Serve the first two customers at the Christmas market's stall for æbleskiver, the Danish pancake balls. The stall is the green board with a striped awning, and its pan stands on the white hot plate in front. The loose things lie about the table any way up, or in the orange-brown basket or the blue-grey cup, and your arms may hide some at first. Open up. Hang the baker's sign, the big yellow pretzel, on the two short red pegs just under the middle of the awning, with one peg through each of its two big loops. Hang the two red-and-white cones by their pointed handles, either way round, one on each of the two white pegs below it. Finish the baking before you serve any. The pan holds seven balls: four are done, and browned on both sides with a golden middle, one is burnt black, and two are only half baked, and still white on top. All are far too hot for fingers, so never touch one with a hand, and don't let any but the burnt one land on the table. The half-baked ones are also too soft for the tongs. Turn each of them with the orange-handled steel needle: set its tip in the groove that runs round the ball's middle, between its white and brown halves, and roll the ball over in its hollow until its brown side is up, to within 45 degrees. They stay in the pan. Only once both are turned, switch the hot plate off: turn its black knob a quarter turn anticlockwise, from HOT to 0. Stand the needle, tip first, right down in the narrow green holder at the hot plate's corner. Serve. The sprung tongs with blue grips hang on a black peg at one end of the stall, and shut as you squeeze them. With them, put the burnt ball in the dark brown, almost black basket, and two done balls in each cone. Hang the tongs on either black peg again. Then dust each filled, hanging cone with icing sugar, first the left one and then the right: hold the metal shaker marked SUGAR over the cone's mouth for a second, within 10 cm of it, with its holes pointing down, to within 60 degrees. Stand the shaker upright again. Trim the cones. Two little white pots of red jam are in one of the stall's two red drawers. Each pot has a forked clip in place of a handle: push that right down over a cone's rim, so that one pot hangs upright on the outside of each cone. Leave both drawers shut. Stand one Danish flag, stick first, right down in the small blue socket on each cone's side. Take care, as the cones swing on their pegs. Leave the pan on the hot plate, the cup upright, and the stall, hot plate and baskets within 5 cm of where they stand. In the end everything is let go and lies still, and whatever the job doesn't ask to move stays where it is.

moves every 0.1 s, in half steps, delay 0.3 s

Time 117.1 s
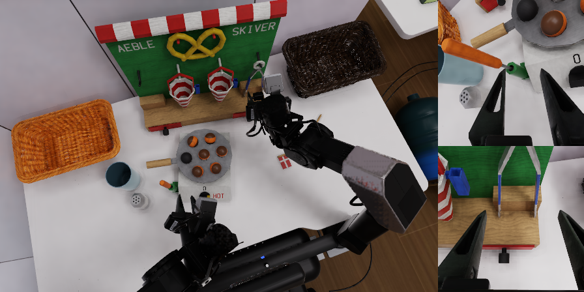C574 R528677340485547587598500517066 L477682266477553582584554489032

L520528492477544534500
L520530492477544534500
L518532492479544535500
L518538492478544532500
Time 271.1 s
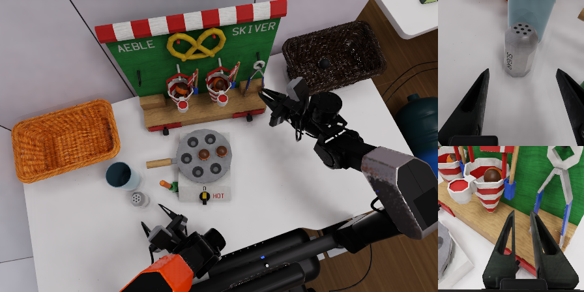C574 R530668334428519566569509572014 L451698256428525565567496574063

R619448412499528491500
R618452411501530492500
R616454408503530492500
R613456407502530494500
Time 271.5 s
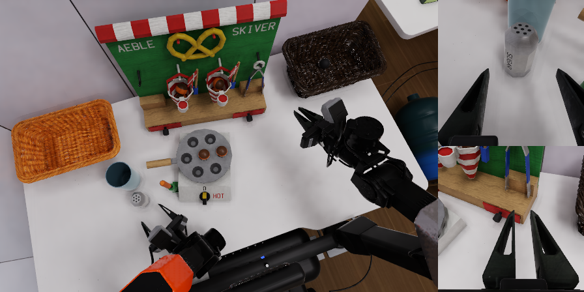C574 R549664320443532576581505558014 L451698256428525565567496574063

R590460422505526498500
R566466437507518498500
R535480464504510499500
R514490486
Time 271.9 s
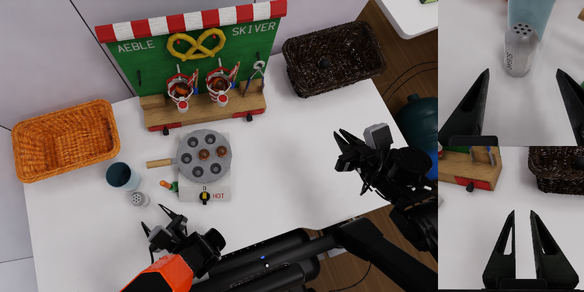C574 R573658302465539585592501538014 L451698256428525565567496574063

R501498496
hold
hold
hold
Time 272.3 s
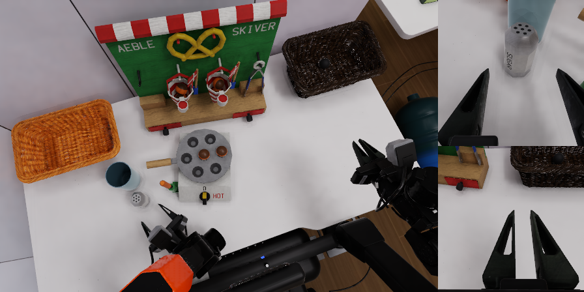C574 R580655296471537588595500532014 L451698256428525565567496574063

hold
hold
hold
hold
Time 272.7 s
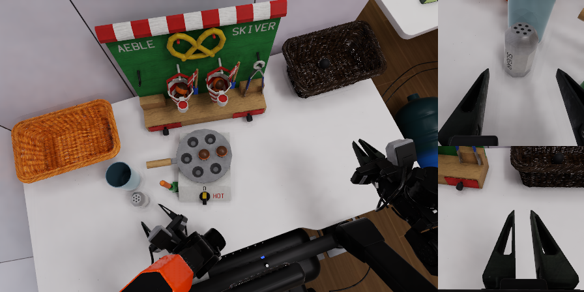C574 R580655296471537588595500532014 L451698256428525565567496574063

hold
hold
hold
hold
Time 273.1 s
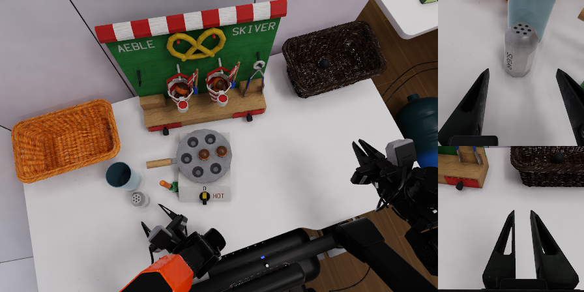C574 R580655296471537588595500532014 L451698256428525565567496574063

hold
hold
hold
hold
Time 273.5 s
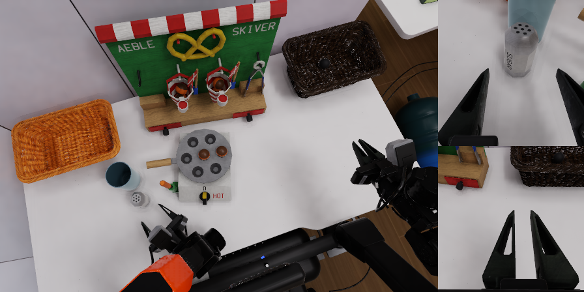C574 R580655296471537588595500532014 L451698256428525565567496574063

done
